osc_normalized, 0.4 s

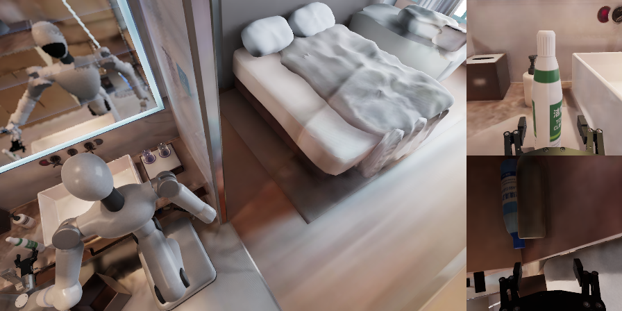R 142 -207 61, 67 56 -48, -12 -56 -82, 70. L 217 622 376, 100 -3 -1, -3 -100 2, 70. Camera -590 -248 1730, 47 -29 -84, -52 -85 0

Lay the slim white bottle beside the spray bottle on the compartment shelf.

[0.000, 0.000, 0.000, 0.000, 0.000, 0.000, -1.00, 0.015, 0.024, -0.028, 0.020, 0.000, 0.030, -0.99]
